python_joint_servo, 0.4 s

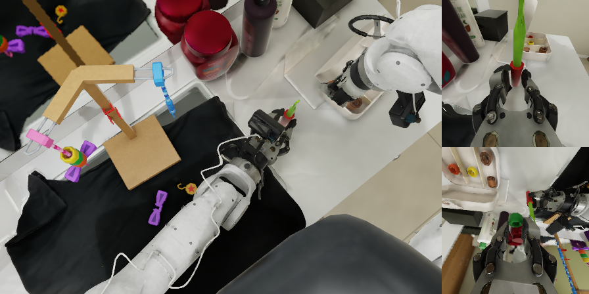R joints -90 75 66 -132 -132 14 -17, 303 -353 215, 22 7 -97, -29 96 0, 26. L joints 34 -93 13 -64 34 4 16, 332 -285 63, 26 -95 -18, -96 -27 3, 21. Camera 211 -7 980, 17 -13 -98, -61 -79 0
right.servo_j([-1.575, 1.314, 1.148, -2.308, -2.301, 0.244, -0.301])
right.gripper.move(0.026)
left.servo_j([0.586, -1.630, 0.227, -1.110, 0.587, 0.072, 0.277])
left.gripper.move(0.021)

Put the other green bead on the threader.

right.servo_j([-1.567, 1.351, 1.233, -2.313, -2.232, 0.227, -0.338])
right.gripper.move(0.000)
left.gripper.move(0.000)
